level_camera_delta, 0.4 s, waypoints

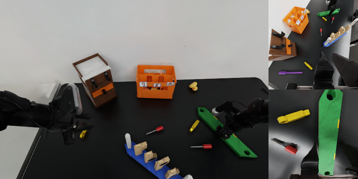R 368 610 275, -8 99 15, 88 0 47, 68. L -162 403 220, 55 78 28, 32 11 -94, 28. Camera 628, -3 76 65, 100 4 0

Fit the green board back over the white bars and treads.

R499500500500499500493 L500500500500500500501
